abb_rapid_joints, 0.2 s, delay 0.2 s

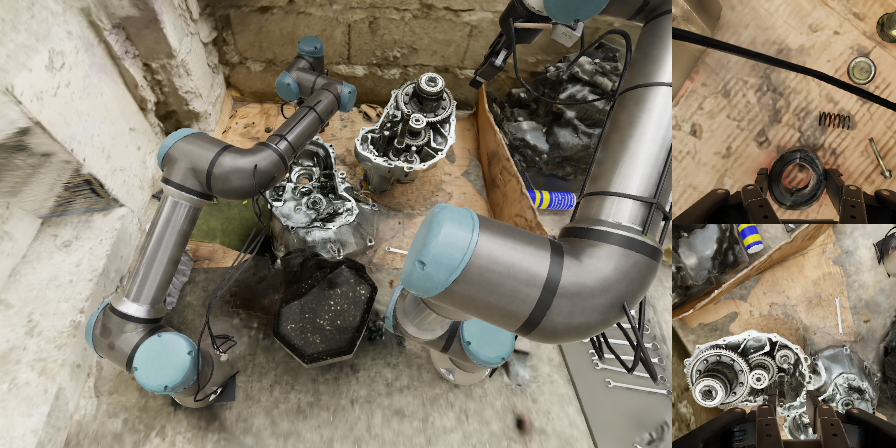R joints 61 -97 75 -69 -75 -88, 462 -347 471, 13 22 -97, -86 51 0, 31. L joints 58 -27 38 -101 -90 29, 803 -4 13, 0 0 -100, 86 50 0, 57. Camera -135 -19 986, 48 -2 -88, -7 -100 -2
T_ROB_R: MoveAbsJ [61.5,-97.2,75.0,-68.6,-74.8,-87.8], vmax, fine, tool0;
T_ROB_R: g_MoveTo 30.8;
T_ROB_L: MoveAbsJ [58.5,-27.5,38.4,-100.6,-89.9,28.6], vmax, fine, tool0;
T_ROB_L: g_MoveTo 57.5;

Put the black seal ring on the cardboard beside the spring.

T_ROB_R: g_MoveTo 30.4;
T_ROB_L: MoveAbsJ [58.5,-27.4,38.6,-101.0,-89.9,28.6], vmax, fine, tool0;
T_ROB_L: g_MoveTo 74.1;
